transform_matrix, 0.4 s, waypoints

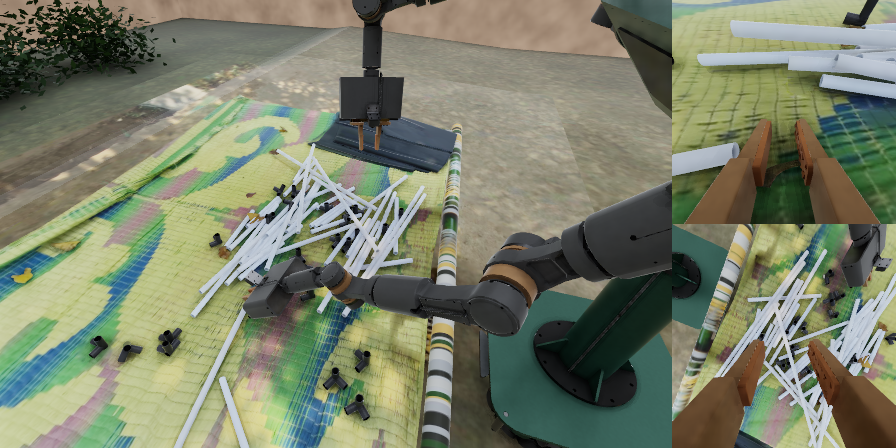R 505 -64 301, -10 32 -94, 92 39 3, 30. L 718 232 11, 79 -8 -61, -10 -100 0, 16. Camera 366 661 668, 22 -73 -64, -96 -29 0
right matrix: -0.375 0.921 -0.104 0.505 0.863 0.388 0.324 -0.064 0.339 0.032 -0.940 0.301; gripper: 0.030
left matrix: 0.610 -0.098 0.786 0.718 -0.061 -0.995 -0.076 0.232 0.790 -0.002 -0.613 0.011; gripper: 0.016

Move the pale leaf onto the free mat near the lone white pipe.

left matrix: 0.613 -0.100 0.784 0.719 -0.067 -0.995 -0.075 0.232 0.787 -0.007 -0.616 0.009; gripper: 0.014
